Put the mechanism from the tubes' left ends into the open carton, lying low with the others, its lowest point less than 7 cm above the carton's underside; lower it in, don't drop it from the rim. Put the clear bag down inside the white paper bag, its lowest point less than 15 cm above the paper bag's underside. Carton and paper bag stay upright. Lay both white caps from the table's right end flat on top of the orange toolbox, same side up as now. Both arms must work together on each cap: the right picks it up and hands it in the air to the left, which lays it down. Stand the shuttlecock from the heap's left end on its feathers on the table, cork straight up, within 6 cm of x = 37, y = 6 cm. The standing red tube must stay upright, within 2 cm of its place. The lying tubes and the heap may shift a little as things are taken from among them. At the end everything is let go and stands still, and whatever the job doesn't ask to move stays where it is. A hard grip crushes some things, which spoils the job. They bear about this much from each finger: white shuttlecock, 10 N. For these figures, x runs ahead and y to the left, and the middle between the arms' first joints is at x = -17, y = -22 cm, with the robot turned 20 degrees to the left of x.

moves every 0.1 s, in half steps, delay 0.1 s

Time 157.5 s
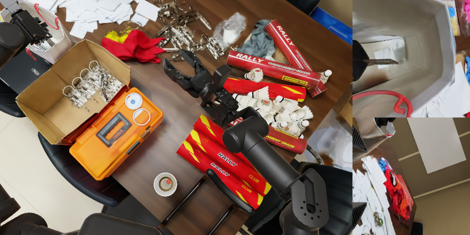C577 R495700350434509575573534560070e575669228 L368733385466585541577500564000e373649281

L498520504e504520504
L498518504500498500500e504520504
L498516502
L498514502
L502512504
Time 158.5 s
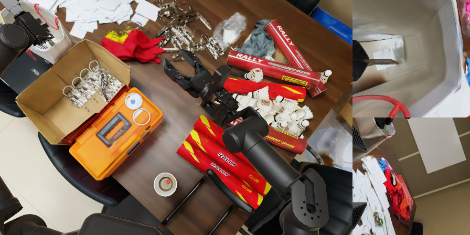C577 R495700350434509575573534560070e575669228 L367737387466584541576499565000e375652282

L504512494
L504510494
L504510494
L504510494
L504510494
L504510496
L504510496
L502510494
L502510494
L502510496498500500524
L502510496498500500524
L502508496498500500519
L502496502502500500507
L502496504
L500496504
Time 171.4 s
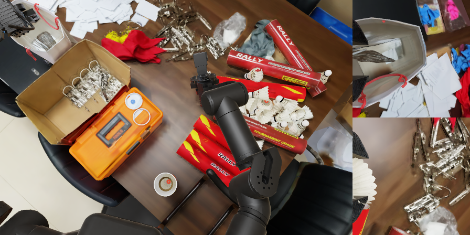C577 R523757356497582557600497509053e547679245 L376697374470585544583500555045e361639270

R460416566520548558500e498512496
R480412562516556562500e498514496
R504418552508560564500e498514494
R528430540502562568500e498514494
R544444526494564570500e502516492
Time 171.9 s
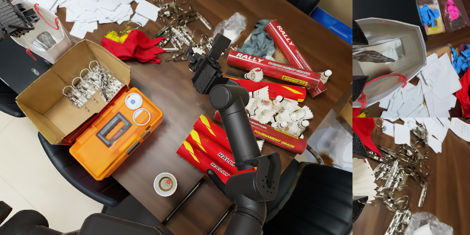C577 R519734372487569571577552464053e547682244 L376697374470585544583500555045e361639270

R554466510486564570500e500516492
R554484496480562572500e500514492
R546504480472558574500e500516492
R536518468468550572500e500514492
R518522460466544572500e502514492
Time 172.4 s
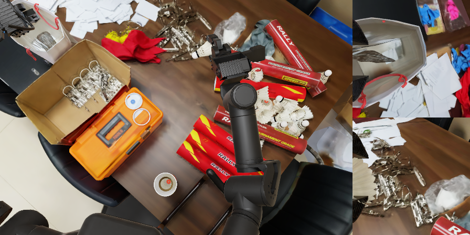C577 R531731369478573565503567426053e547686243 L376697374470585544583500555045e361639270

R504524454464538570500e502514492
R492518452466530566500e500514492
R482512454468522562500e500512492
R476506458472518556500e500510494
R476500464476514548500e502510494
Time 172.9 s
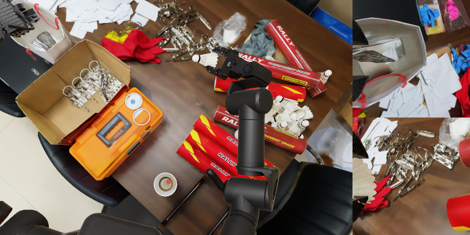C577 R529734358450570552452528417053e547688241 L376697374470585544583500555045e361639270

R476498468482508540500e500510494
R482496478488504530500e500508496
R490500486492502518500e500504498
R496500494496502506500e500502498
hold
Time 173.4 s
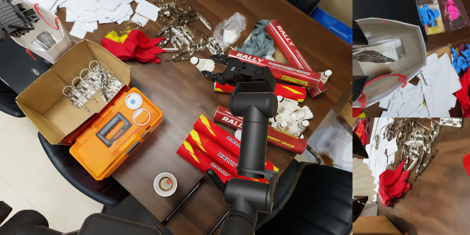C577 R525733353438562547445508417053e548690240 L376697374470585544583500555045e361639270

hold
hold
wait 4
L516504504500502498500e504500502
L556510514504508492500e510500510
L614522528510518484500e520500518
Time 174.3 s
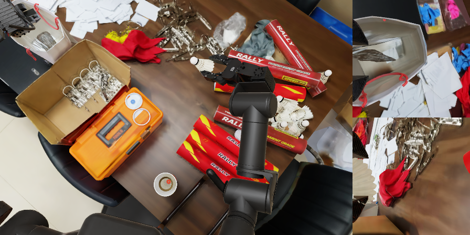C577 R525733353438562547445508417053e548690240 L380698376473585546584497554045e362639271

L668534530512526476500e530502526
L710544519512532470500e540504534
L742552503512536466500e546510538
L764556479512538462500e552516540
L772556451508538456500e556520540
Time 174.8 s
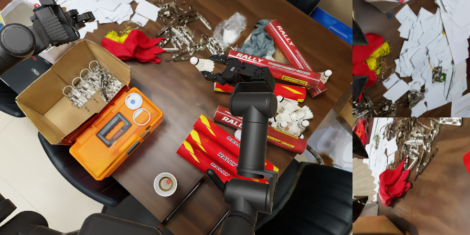C577 R525733353438562547445508417053e548690240 L436707380514579560590465526045e372640278

L764552425506536454500e558524538
L742542407504534456500e558530534
L716534391500530458500e554532530
L682524391500526462500e550532524
L642516400498520468500e542528518
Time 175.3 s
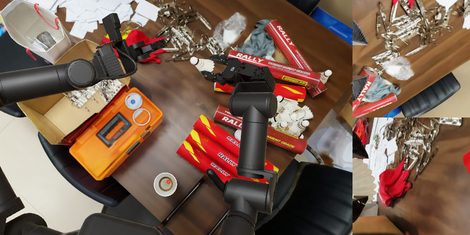C577 R525733353438562547445508417053e548690240 L495714358559561553572431500045e384646286

L600510420498514476500e532524512
L558504452498508486500e520516508
L524504480498504494500e508508504
L506500496
hold
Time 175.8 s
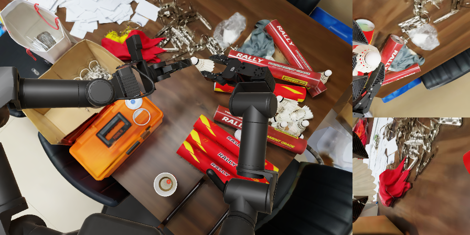C577 R525733353438562547445508417053e548690240 L509715347569554547563423496045e391650289

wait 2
L512512510502500500495
L522520520502498500495
L522522520502498502495
L518518518500498500495e516534504
L514514514500500500495e508536502
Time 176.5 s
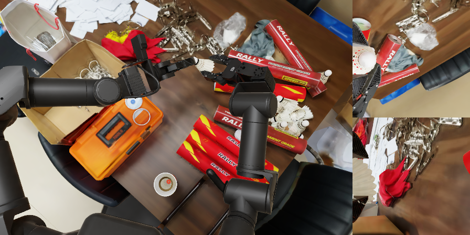C577 R525733353438562547445508417053e548690240 L513718351569554549563423495040e395653290

L510514510
L508510508
L510506506
L510508506502500500500
L508506506e506524500
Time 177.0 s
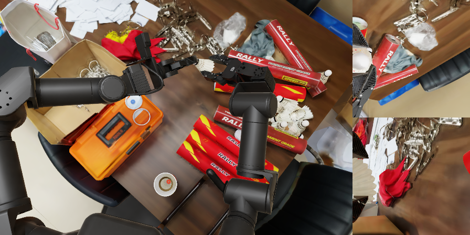C577 R525733353438562547445508417053e548690240 L515721353569554549563423496037e397657291

L508508506e504526500
L504508504
L502504502500498500495
L502500500500500500495
L500500500500500502495
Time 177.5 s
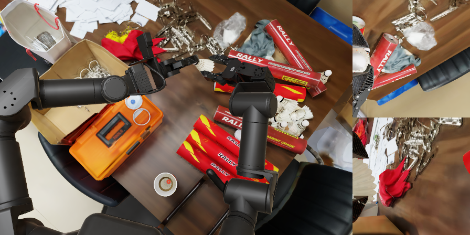C577 R525733353438562547445508417053e548690240 L516722354569553550563423496034e398660291

L500500498500500502495
L502498500502500500495
L502498500502500500495
L502500498500500500495
L500500500500500500495
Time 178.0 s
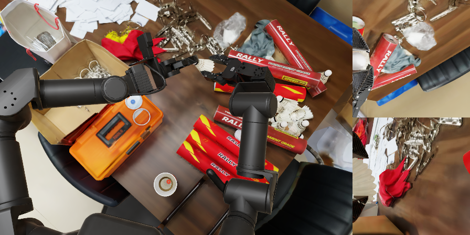C577 R525733353438562547445508417053e548690240 L516722354568553550564423495027e398660291

L500500500500500500495
L500500500500500500495
L500500500500500500495
L500500500500500500495
L500500500500500500495
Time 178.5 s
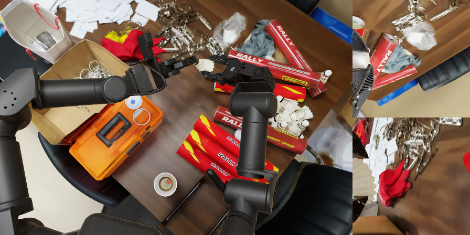C577 R525733352438562547445508417053e548690240 L516722354568553550564423495023e398660291

L500500500500500500507
hold
hold
hold
hold
R500500500500500500524
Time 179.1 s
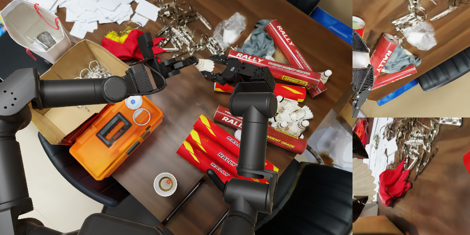C577 R525733353438562547445508417053e548690240 L516722354568553550564423495022e398660291

R500500500500500500524
R500500500500500500519
R500500500500500500507
hold
hold
